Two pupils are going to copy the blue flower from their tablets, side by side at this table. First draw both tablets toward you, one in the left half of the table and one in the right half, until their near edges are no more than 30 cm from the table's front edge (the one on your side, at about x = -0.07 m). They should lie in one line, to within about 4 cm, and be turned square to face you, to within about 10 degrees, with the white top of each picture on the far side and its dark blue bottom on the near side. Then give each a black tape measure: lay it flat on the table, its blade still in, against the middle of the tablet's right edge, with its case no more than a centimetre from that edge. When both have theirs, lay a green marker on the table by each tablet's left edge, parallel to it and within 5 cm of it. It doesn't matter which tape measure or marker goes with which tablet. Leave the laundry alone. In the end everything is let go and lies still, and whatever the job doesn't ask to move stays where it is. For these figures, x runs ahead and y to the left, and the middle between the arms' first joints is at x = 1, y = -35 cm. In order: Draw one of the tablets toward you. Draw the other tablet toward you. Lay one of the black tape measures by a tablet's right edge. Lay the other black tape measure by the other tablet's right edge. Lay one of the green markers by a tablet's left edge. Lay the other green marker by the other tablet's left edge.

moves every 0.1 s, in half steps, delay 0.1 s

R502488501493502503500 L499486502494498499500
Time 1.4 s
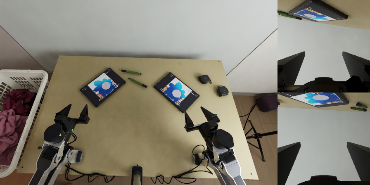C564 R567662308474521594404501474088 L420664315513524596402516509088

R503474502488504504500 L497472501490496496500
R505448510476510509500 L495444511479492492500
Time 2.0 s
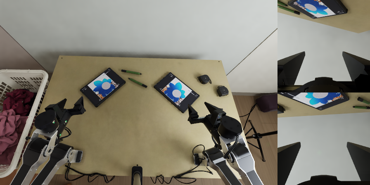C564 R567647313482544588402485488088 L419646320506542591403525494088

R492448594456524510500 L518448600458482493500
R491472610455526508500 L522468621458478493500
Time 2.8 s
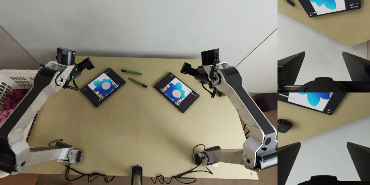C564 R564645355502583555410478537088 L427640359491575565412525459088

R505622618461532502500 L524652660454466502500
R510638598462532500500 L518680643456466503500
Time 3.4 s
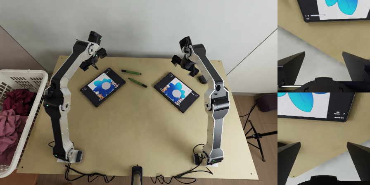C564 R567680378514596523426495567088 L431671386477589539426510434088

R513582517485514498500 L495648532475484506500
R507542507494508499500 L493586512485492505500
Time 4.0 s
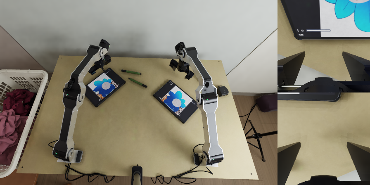C564 R568691380517597515430501572088 L431690390473592528430501429088

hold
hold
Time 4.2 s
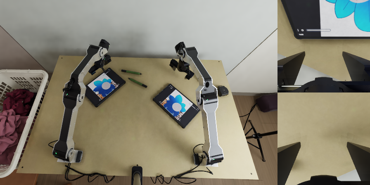C564 R568690380517597516431500572088 L431690390473592528430501429088

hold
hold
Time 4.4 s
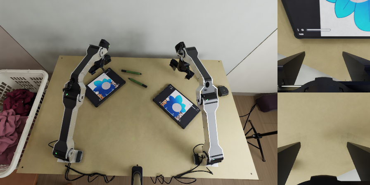C564 R568690380517597516431500572088 L431689390473592528430501429088

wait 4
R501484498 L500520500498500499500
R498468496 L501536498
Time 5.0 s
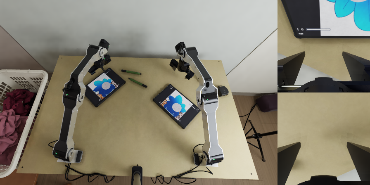C564 R568689379517597515431501572088 L430691391473592528430501429088

R492466467498500503500 L508546491495500497500
R483472440497500505500 L513548482493500496500
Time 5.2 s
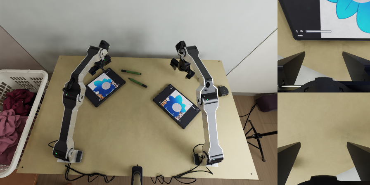C564 R568687378517597516431500573088 L430694390473592527430501428088

R472482396492498505500 L529530476490506489500
R464486372493498507500 L539512470485510486500
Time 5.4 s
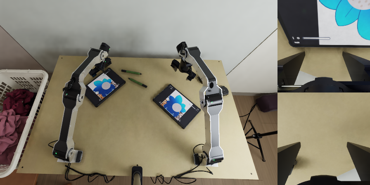C564 R567686370516598514432501573088 L431697389475593526430501428088

R460488355492498509500 L559502461478522482500
R465488351492498509500 L573504453475534480500
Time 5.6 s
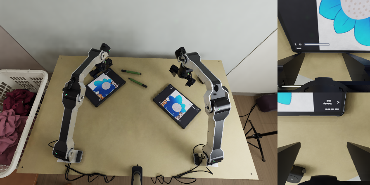C564 R563685357513599511432501573088 L435696386482596521427501432088

R464490353492498509500 L587506439472542480500
R464492353492498509500 L592504427470544484500
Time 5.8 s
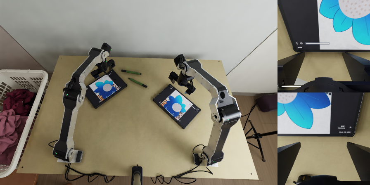C564 R559685340510599507432501573088 L445696380493599514417502445088

R462492355495498509500 L588506418472546488500
R462494355495498509500 L583506415476546490500
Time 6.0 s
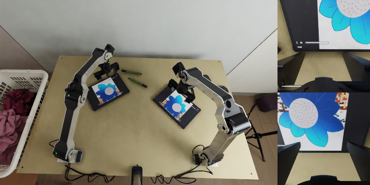C564 R556685329508600506432501574088 L451696375497600508411501455088

R464496356494496510500 L567504417484540495500
R464498356492496509500 L555502421491536499500
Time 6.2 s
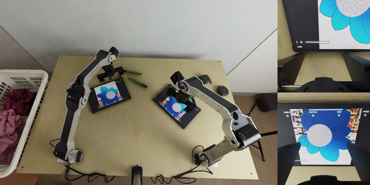C564 R552685316505600503432501574088 L457697368499600503406501467088

R470516376495498509500 L551500421496536500500
R474536393496496507500 L549498417496538500500
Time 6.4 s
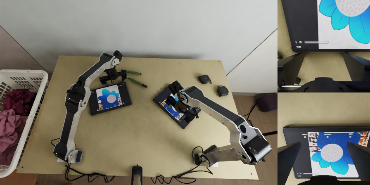C564 R549685303503600502432500573088 L461697362499600503403500477088

R488556439497496505500 L543498411496540500500
R497564475 L539500409496538500500
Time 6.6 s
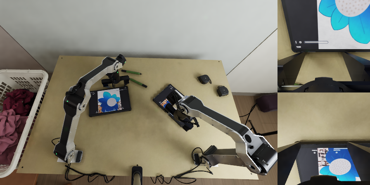C564 R547690297501600501431499573088 L465697354500600503400500490088

R515546507 L528500423497530498500
R528528515 L522498438497524498500
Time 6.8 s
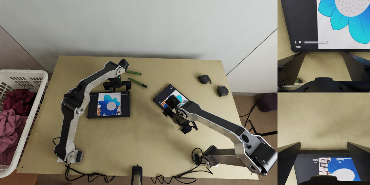C564 R548695297500600501431499572088 L468697347500600502400500500088

R544510524497488498500 L511478471498514499500
R551504527498476499500 L507458493497506501500
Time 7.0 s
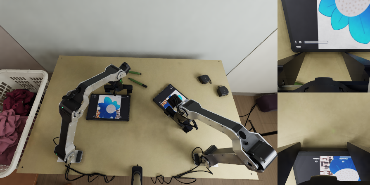C564 R552696299500600500428500569088 L469696344500600501400500505088

R569502540498468499500 L512438531504524490494
R577502550500464500500 L524426564511544479494
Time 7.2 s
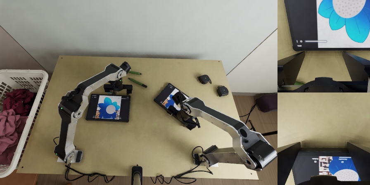C564 R558697302500600500420500559088 L469691345501600501401501513086

R564502544500474500500 L529450583518558471488
R544502539500482500500 L528480588522568469491
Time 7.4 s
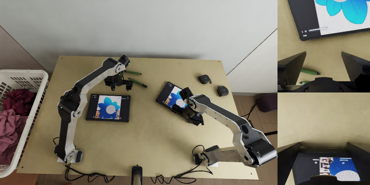C564 R565697307500600500414500551088 L472683353512599506406509534079

R517482518500490500500 L528504585528570470486
R501462503 L526510584531568472490
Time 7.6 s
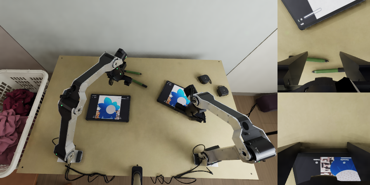C564 R568696309500600499412500547088 L475683361525596511420514558070

R491438525 L527506582536566473486
R486424557 L529506583540566473491
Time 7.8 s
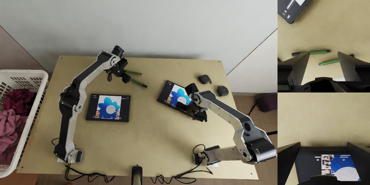C564 R567691309500600498412501547088 L478683369537592515439512578061

R486446607 L525512581542560477487
R489476632 L524516576543556480491
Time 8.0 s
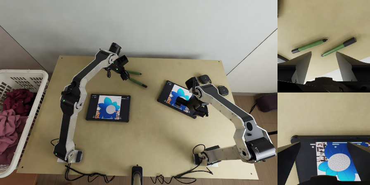C564 R566684318500600501412499547088 L481682377548585519459503591053

R495500642498502499500 L517530553531536488493
R495508642 L509542531518518494500
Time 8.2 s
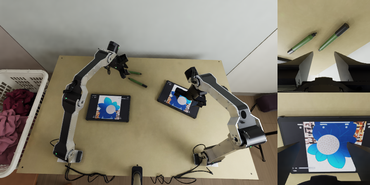C564 R565683332500600502412499548088 L483684383555580523472492596048

R495510642 L507534511507510497500
R495512642 L504518500
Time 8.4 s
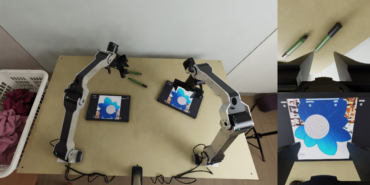C564 R564683348500600501412499548088 L483687385557579523475490596047

R495520626 L504508498
R495530615
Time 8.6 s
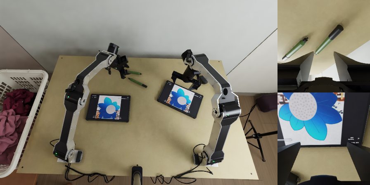C564 R564683357500600501412499548088 L483687385557579523475490596047

R496544575
R498556538
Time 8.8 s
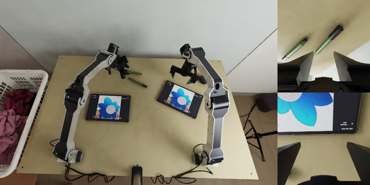C564 R564685366500600502412499548088 L483687384557579523475490596047

R498540511
R501518503
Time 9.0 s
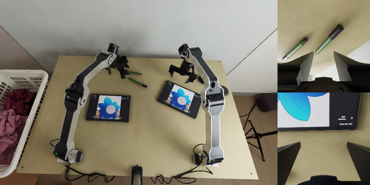C564 R564691367500600500412500548088 L484687384557579523475490596047

hold
hold
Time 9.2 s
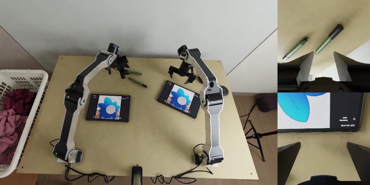C564 R564691367500600499412501548088 L484687384557579523476490596047

hold
R497514501
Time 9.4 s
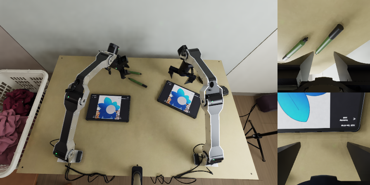C564 R564691367500600499412501548088 L484687384557579523476490596047

R496530500500496500500
R490534487
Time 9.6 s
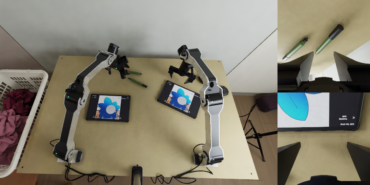C564 R564694368500600501412500547088 L484688384557579523476490596047

R486534473
R475518464497492501500
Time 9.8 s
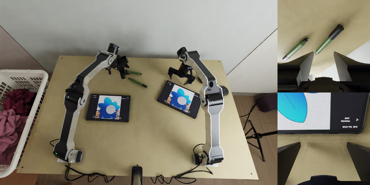C564 R563697366500600500412500547088 L484688384557579523476490596047

R470502461498488499500
R459500449498478499500
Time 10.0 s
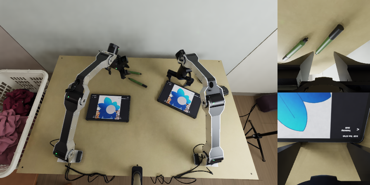C564 R561697364501600502410500544088 L484688384557579523476490596047

R450500436497470501500
R446500424494466501500
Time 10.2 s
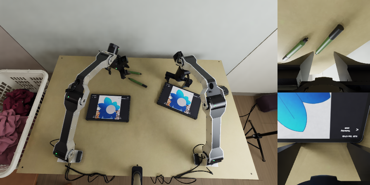C564 R556696359501600503406500535088 L484688384557579523476490596047

R448500421494464501500
R454500418496464500500
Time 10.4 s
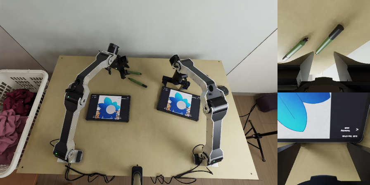C564 R552696353500600502403500523088 L484688384557579523476490596047

R460500417497466501500
R472500431497474501500
